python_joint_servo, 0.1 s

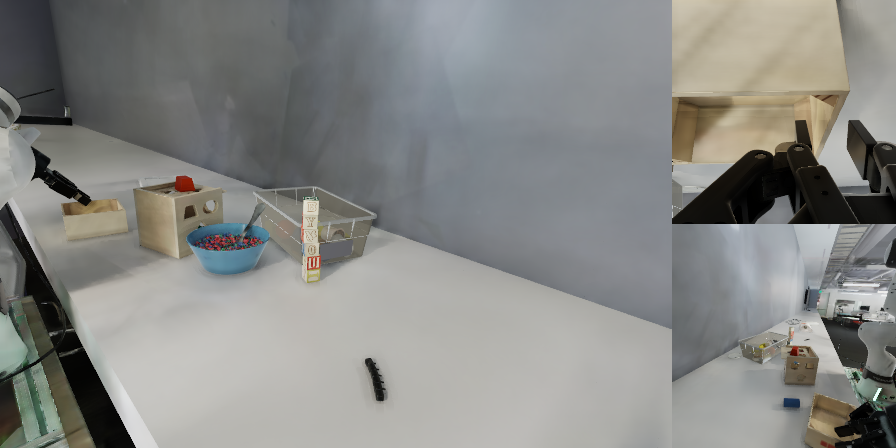R joints 78 1 -4 -143 -65 129 132, 258 412 69, 70 -9 -71, 13 99 0, 31. Camera 55 -740 356, 68 66 -32, 71 -71 6
arm.servo_j([1.366, 0.011, -0.069, -2.501, -1.131, 2.251, 2.312])
arm.gripper.move(0.031)

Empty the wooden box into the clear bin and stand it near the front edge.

arm.servo_j([1.393, -0.132, -0.030, -2.503, -1.013, 2.135, 2.192])
arm.gripper.move(0.030)
